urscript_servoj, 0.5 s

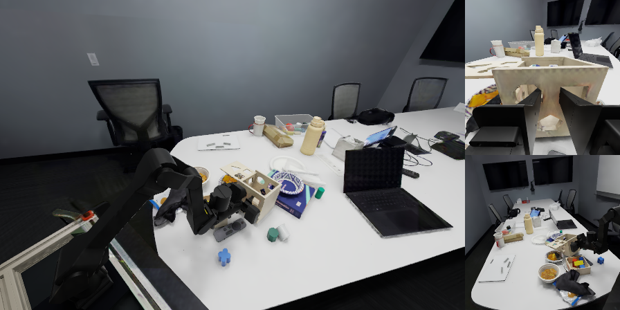R joints -21 141 50 77 -10 -3, 492 -153 123, 96 -18 -23, -18 -98 1, 22. Camera 88 -341 643, 67 46 -59, 59 -81 3
servoj([-0.3579, 2.4575, 0.8805, 1.3458, -0.1696, -0.0452])
rq_move(190)

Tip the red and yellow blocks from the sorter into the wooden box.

servoj([-0.3719, 2.4994, 0.8259, 1.3911, -0.1785, -0.0508])
rq_move(146)
